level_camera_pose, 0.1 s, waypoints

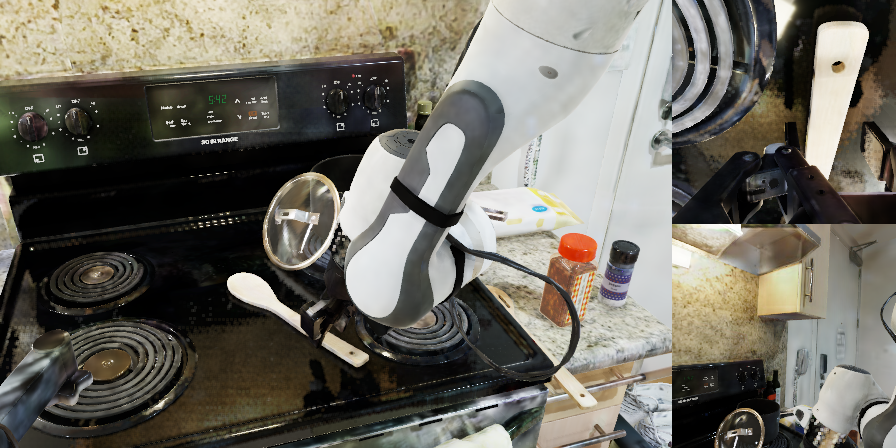R -11 561 698, -26 93 25, -70 -1 -71, 46. Camera 574, 0 48 87, 100 0 0
R497640425474593525430499429046

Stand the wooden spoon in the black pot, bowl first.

R497642425474593525431500428046
